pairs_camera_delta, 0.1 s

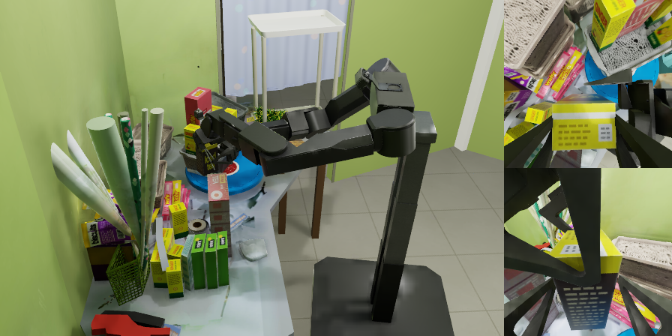R -163 -45 1906, -80 40 -44, -60 -43 68, 88. L -170 -80 1874, -27 53 80, 80 -34 50, 65. Camera 1254, 0 -83 -56

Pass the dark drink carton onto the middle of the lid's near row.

R: position x=-3 y=-1 z=-2 rotation rx=+0.9 ry=-0.4 rz=+0.4 grip=+1 | L: position x=+0 y=+0 z=+0 grip=-8
